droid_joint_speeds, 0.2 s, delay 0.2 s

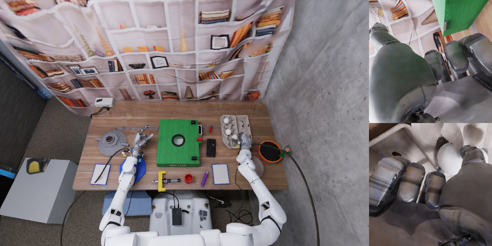R joints -44 -56 -27 -96 16 -40 -15, 639 -416 53, 39 32 -86, -55 83 5, 39, tips -52 -140 232, -50 -189 233, -19 -138 132, 1 -142 128, 18 -151 119. L joints 48 28 20 -74 -36 -15 -3, 646 193 146, 37 -93 2, 83 32 -46, 94, tips -91 113 220, -95 225 217, -42 139 132, -21 145 131, -2 149 119. Camera 58 -13 1304, 49 -2 -87, -1 -100 1

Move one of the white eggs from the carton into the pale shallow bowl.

[-0.01, -0.17, 0.15, -0.30, 0.13, -0.25, 0.06, 0.67, 0.000, 0.000, 0.000, 0.000, 0.000, 0.000, 0.000, 0.000, 0.000, 0.000, 0.000, 0.000, 0.000, 0.000, 0.000, 0.00, 0.00, 0.00, 0.00, 0.00, 0.00, 0.00, 0.00, 0.000, 0.000, 0.000, 0.000, 0.000, 0.000, 0.000, 0.000, 0.000, 0.000, 0.000, 0.000, 0.000, 0.000, 0.000]
